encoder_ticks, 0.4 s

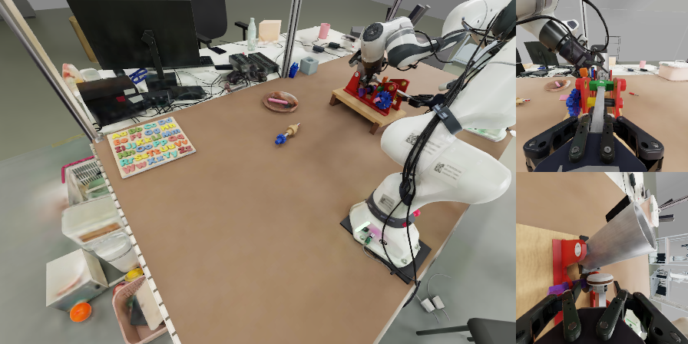R joints 61 54 -13 -51 -20 73 55, 458 -89 180, 6 -70 -71, -7 -71 70, 70. L joints -90 28 3 -115 84 111 -141, 261 -74 174, 94 -10 -32, -10 -99 2, 23. Camera 4 1086 669, 47 -45 -76, -62 -78 7
2748,2664,1899,1464,1823,2877,2679,70,1026,2368,2083,735,3005,3312,448,23

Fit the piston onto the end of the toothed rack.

2742,2661,1897,1464,1827,2877,2684,78,1023,2369,2080,735,3004,3308,450,0
